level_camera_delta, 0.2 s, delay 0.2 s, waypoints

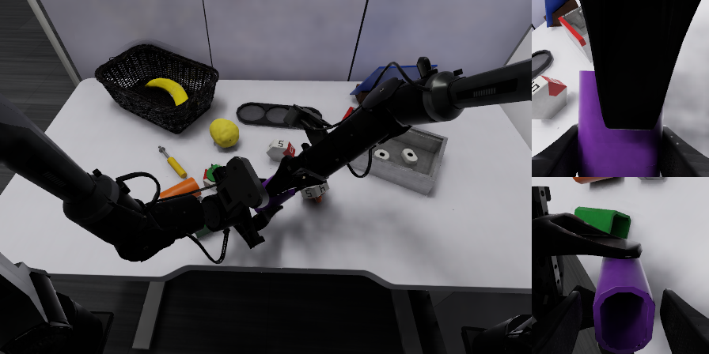R 24 434 331, -71 69 -12, 54 64 55, 56. L -1 458 328, 69 44 57, 47 33 -82, 50. Camera 536, -1 77 63, 100 1 0

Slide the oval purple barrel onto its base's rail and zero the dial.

R499500500500500500460 L500500500500499499459
